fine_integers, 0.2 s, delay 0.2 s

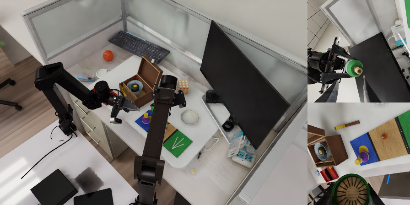R 307 -66 217, 28 41 -87, -42 -76 -49, 42. L 246 19 181, 28 -95 12, 46 3 -88, 36. Camera -150 -491 1063, 43 43 -79, 71 -70 0
30695,-6613,21734,-25583,6681,-2353,4180,24609,1881,18073,1618,17758,-18635,3602

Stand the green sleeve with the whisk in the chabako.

28191,-6030,19898,-24302,9738,2887,3026,24432,1817,17856,1529,17878,-18748,3598
